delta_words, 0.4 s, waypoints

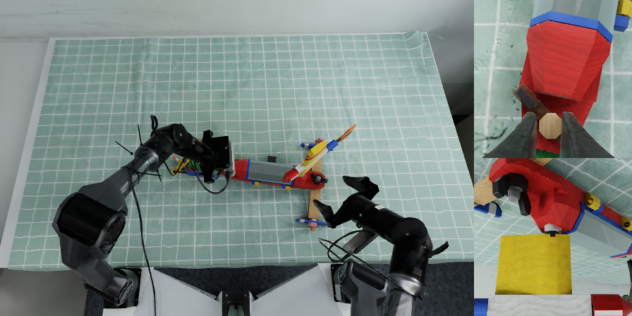R 238 762 198, -41 70 59, -80 3 -59, 93. L -36 845 305, 50 87 3, 5 0 -100, 13. Camera 928, 0 93 36, 100 0 0

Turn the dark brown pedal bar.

R right 0 tipaway 0 open 1 L up 1 tipaway 0 open 15
